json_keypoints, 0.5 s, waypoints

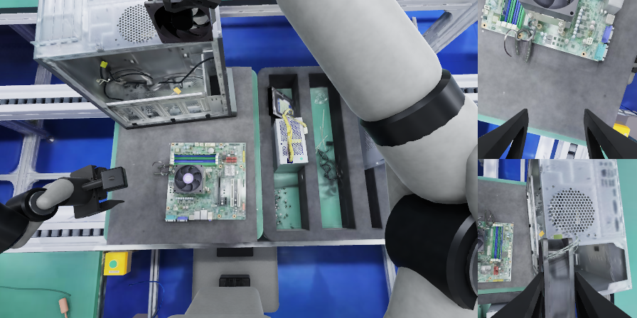R 567 57 486, 21 51 -83, 97 2 25, 27. L 323 265 169, 9 -33 -94, -97 -26 0, 49. Base. Camera 260 -39 770, 23 1 -97, -1 -100 -1
{"right": {"points": [541.8, -3.9, 585.6, 544.4, 57.0, 479.7, 589.7, 57.8, 491.6]}, "left": {"points": [312.6, 304.9, 282.3, 289.5, 256.6, 169.5, 356.0, 274.3, 169.3]}, "base": [0.0, 0.0, 0.000]}

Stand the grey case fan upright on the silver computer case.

{"right": {"points": [542.1, -3.7, 584.7, 549.8, 57.3, 480.1, 584.8, 58.0, 489.4]}, "left": {"points": [312.8, 305.1, 281.7, 289.8, 257.3, 168.6, 357.3, 275.1, 168.8]}, "base": [7.1, 14.0, 0.000]}
